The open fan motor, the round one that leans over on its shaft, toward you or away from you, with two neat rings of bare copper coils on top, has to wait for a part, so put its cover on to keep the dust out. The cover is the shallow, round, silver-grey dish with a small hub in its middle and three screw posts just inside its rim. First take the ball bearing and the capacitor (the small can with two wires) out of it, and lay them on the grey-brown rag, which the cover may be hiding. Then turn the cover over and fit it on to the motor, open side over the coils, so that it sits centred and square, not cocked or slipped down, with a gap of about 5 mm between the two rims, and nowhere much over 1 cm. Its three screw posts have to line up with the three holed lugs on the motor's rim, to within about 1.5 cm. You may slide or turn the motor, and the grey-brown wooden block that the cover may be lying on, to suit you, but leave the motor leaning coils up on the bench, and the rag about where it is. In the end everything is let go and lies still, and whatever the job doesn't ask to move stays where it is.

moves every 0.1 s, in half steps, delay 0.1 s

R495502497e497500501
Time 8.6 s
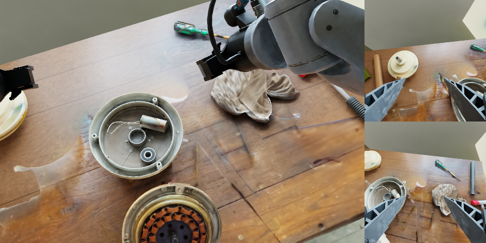C562 R517639355470584545585502553082e608610304 L422640339489584553597497524083e407595231

R481504493497496501500e492500507
R458508485496488505500e483498514
R438510476493484506500e476496520
R425514467491480505500e465494528
R409514458490476507500e456490533
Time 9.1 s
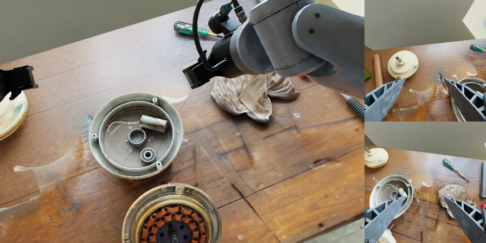C562 R508641351464585538580507560082e604609307 L422640339489584553597497524083e407595231

R404518451491472505500e450482536
R401520443490470502500e443474537
R405520438492468498500e436466539
R411522439495468496500e432456537
R422528440497468492500e429446533
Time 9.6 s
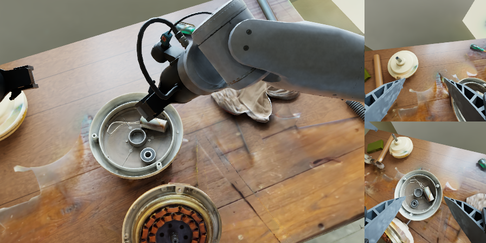C562 R485648337455587519562515577082e592603315 L422640339489584553597497524083e407595231

R437532446500470487500e427438528
R453534458501472483500e428430522
R470534475504476482500e432426515
R488534492509478480500e436422506
R502532510513482477500e439420498
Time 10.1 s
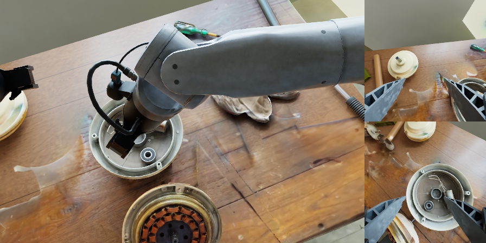C562 R474658325463593507543510590082e575588321 L422640339489584553597497524083e407595231

R512526526513488477500e442420491
R521516541515490478500e449422485
R529508551516494479500e456428482
R534500555516496481500e464434479
R530492554514498484500e470444479
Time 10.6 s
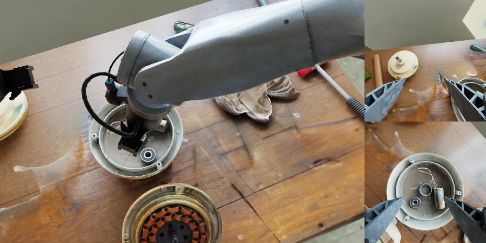C562 R479664332481597514535494593082e563570318 L422640339489584553597497524083e407595231

R527488550513500486500e476456480
R521488541511500490500e483468485
R511492525507500494500e489480490
R504496511e495490496
R501498503
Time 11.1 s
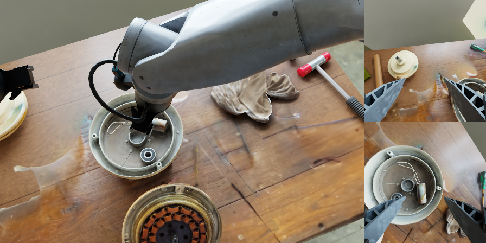C562 R484663341490597521534483593082e558561315 L422640339489584553597497524083e407595231

R499498502
hold
hold
R498500499497496492460
R501502498495494482460
R497506497495492478470e436486481
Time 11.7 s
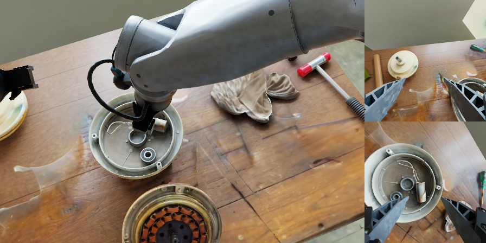C562 R485663341494598520532483593059e556561314 L422640339489584553597497524083e407595231

R496508494493492477489e429484476
R497508501500494485500
R496514500
R501524498
R503532497e467492485
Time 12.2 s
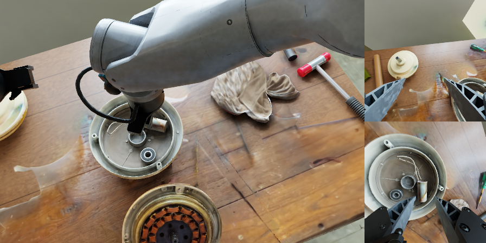C562 R484665340504598517526482595039e545560311 L422640339489584553597497524083e407595231

R501534498e459488479
R502526505
R499524502
R501526498
R500526500e473500487
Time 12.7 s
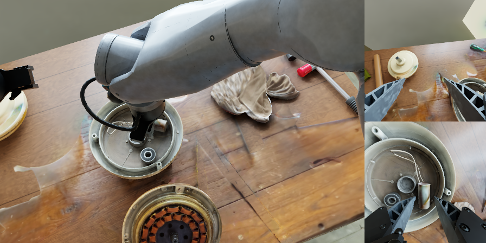C562 R485673340504598517525482595039e540560309 L422640339489584553597497524083e407595231

R502516501500500500475e475494486
R503502503501500498475
R500498500500500500486
R500500500500500500489
R500500500500500500489
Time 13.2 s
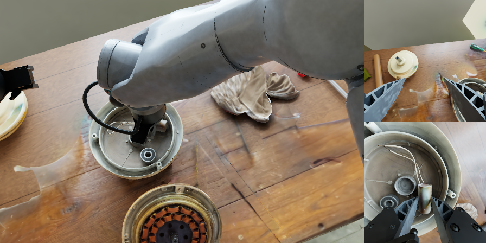C562 R485675340505598517526483595025e537559308 L422640339489584553597497524083e407595231

R500500500500500500489
R500488500
R500476500
R498468499
R498468499e491470476
R498478499e483474475
R500478504
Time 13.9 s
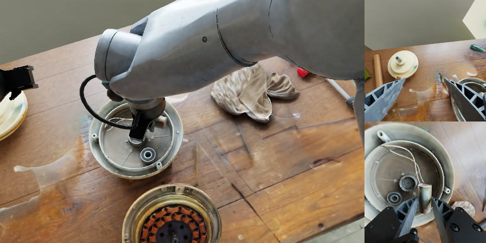C562 R485670340504599516526483595025e537555305 L422640339489584553597497524083e407595231

R500474500
R500470500
R500468500e490474473
R499478502e484476473
R500488504
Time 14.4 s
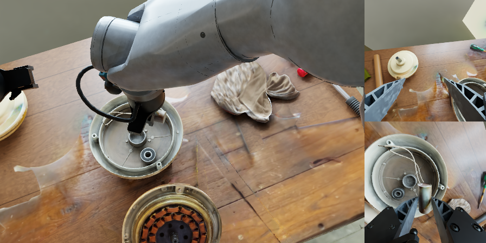C562 R485663340504599516526483595025e536550301 L422640339489584553597497524083e407595231

hold
hold
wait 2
R500500513501500503490e505502504
R502498547506498511490e518504513
R512498589510494520490e537508526
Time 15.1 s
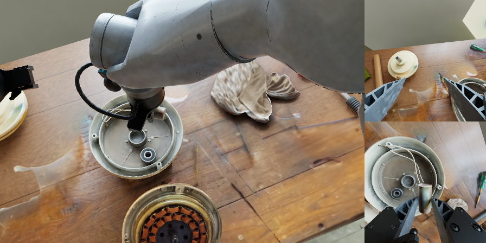C562 R484662342502598518525482595025e536549300 L422640339489584553597497524083e407595231

R529498617511492525490e552512535
R550500625511488525490e565518541
R571506619510484520490e571520542
R586514599508482517490e571524537
R593520574504482511490e564522529
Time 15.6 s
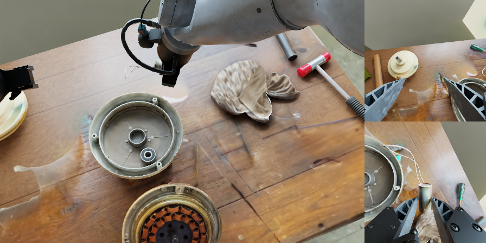C562 R494662370479594527514476596025e548552308 L422640339489584553597497524083e407595231

R586522548500486504490e552520522
R556516526499492502490e534514513
R526508510e517506506
R508504502
hold
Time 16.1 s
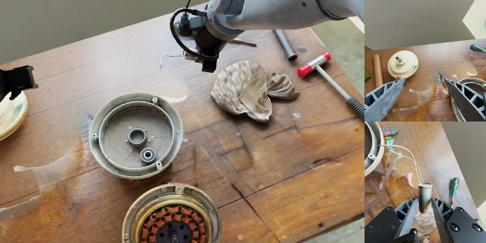C562 R507665378474593525506475597025e557556312 L422640339489584553597497524083e407595231

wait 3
R506508505501496498490e500506504
R521520521504488495490e498518510
R545538536507476490490e496534518
R573556543506466483490e498548523
R593568537502460477490e499558526
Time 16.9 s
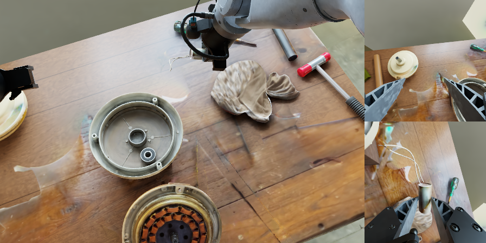C562 R513670383475593525490472595025e557560314 L422640339489584553597497524083e407595231

R608572528497458472490e500560524
R610568516495460469490e500558520
R598554508493468472490e500546515
R563532503495480482490e500530509
R529512505499492493490e501512503
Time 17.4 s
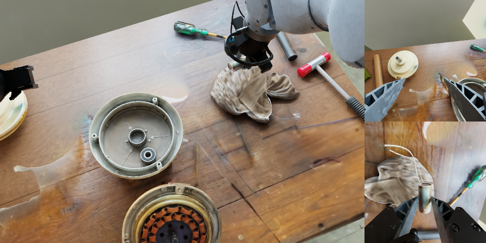C562 R537685388490598515453482586025e557572319 L422640339489584553597497524083e407595231

R506502501
hold
hold
hold
R499512502
R499524502
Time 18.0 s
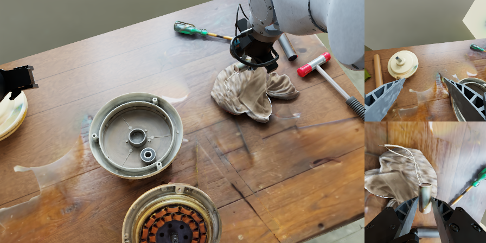C562 R539686388491598515451483585025e557574319 L422640339489584553597497524083e407595231

R500532500
R498524499
R496516498
R495514502
R497508503500500500520
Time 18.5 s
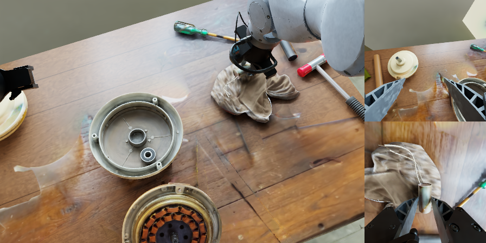C562 R540691388491599515451483585025e557578320 L422640339489584553597497524083e407595231

R497504501500500500520
R496500500500500500514
R496500500
R496500500
R496500500
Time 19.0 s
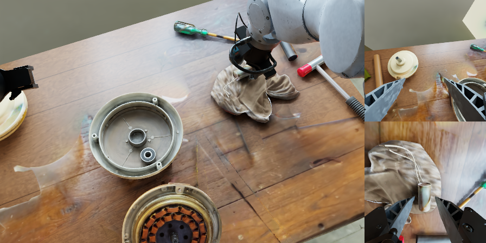C562 R540692388491599515451483585044e556579320 L422640339489584553597497524083e407595231

hold
R498488499
R500476500
R499468502
R502468501
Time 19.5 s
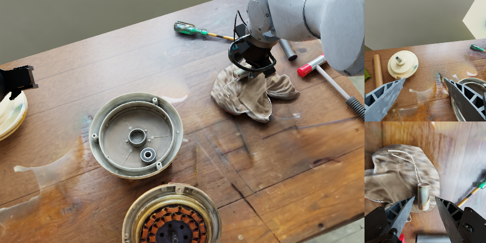C562 R539690388491599514451483585044e556577320 L422640339489584553597497524083e407595231

R502468501
R504468502
R504468502
R504468502
R504468502
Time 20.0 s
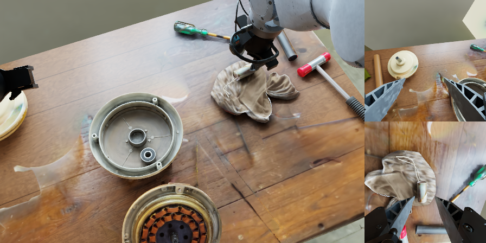C562 R539682388491599514451483585044e557571319 L422640339489584553597497524083e407595231

R504468502
R504468502
R504470502
R504482500
R504492500
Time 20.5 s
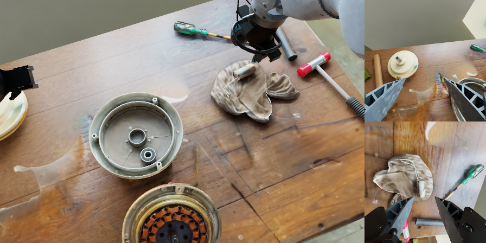C562 R539675388491599515451483585044e558567317 L422640339489584553597497524083e407595231

R504498500
R504500500
R504500500
R504500500
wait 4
R486496498502494501500e495494497
R447486486504478500500e482484492
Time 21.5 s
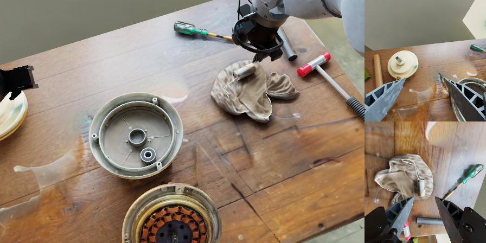C562 R539675388491599515450483585044e557566316 L422640339489584553597497524083e407595231

R394474466504456500500e462472482
R347462440504434500500e445462472
R325456412505418498500e434452463
R317456380506408496500e426448450
R330460353503402493500e424446441
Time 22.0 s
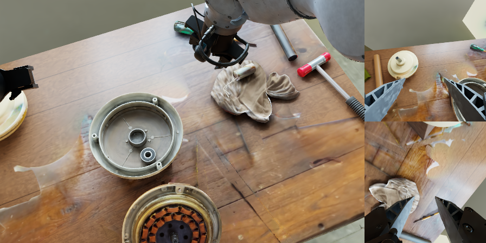C562 R509668374485598513414481548044e547558311 L422640339489584553597497524083e407595231

R360470331500402487500e425450432
R396482329499406482500e431458430
R434494337498414479500e439464432
R467502361497430479500e450474437
R490504394498448481500e462482449
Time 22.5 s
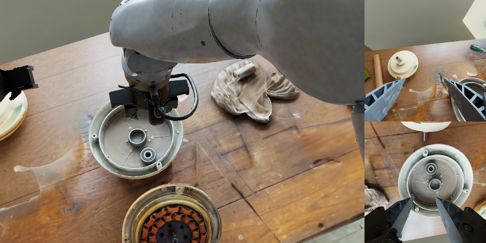C562 R482663334493600502405494470044e532548296 L422640339489584553597497524083e407595231

R496504437499468488500e476490467
R499502473500488496500e489496486
R499500493
hold
hold
